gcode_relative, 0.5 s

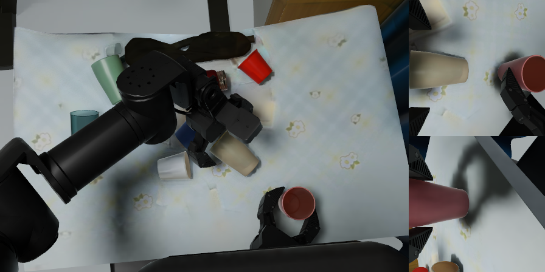R 144 -178 66, 59 -49 -64, 64 77 0, 73. L 280 -49 78, -27 -28 -92, -70 71 -1, 108. Camera 159 19 1009, 15 -1 -99, -9 -100 0

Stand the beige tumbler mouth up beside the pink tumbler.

T1 G91 G1 X3.2 Y-5.5 Z20.3 A0.0 B0.0 C0.0 S107.8
T2 G91 G1 X-6.5 Y-4.8 Z-51.5 A-0.1 B0.1 C-0.7 S103.9
